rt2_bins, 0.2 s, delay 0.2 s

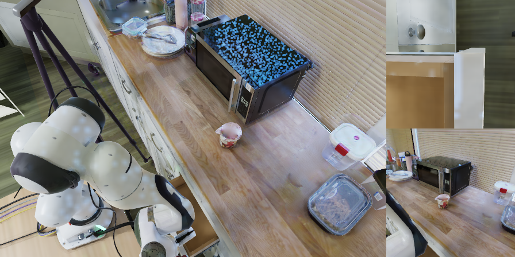R 226 -271 -110, 23 17 -96, -97 3 -23, 71. Camera 178 -485 983, 30 49 -82, 85 -53 0

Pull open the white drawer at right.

0 117 129 129 128 134 128 44
